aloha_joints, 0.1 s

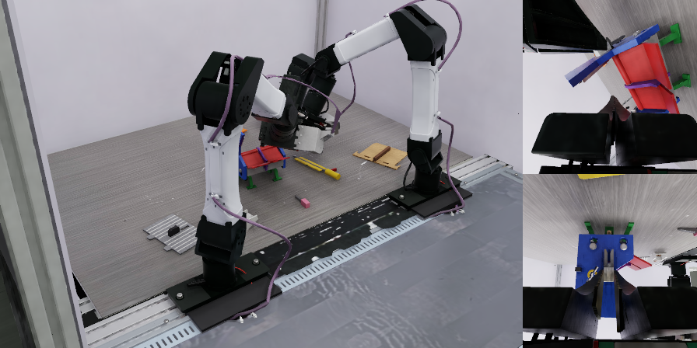R joints 19 98 65 -43 -27 117, 305 -86 97, 5 50 -87, -100 7 -1, 13. L joints -60 92 54 -6 -22 83, 289 -9 126, 65 -41 -64, -42 51 -75, 0. Camera -726 720 745, 71 -50 -50, -58 -82 0
[-1.051, 1.610, 0.942, -0.100, -0.376, 1.454, 0.00, 0.338, 1.704, 1.128, -0.757, -0.465, 2.038, 0.15]

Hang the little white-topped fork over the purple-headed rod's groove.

[-1.051, 1.610, 0.942, -0.100, -0.376, 1.454, 0.00, 0.338, 1.704, 1.128, -0.757, -0.465, 2.042, 0.00]
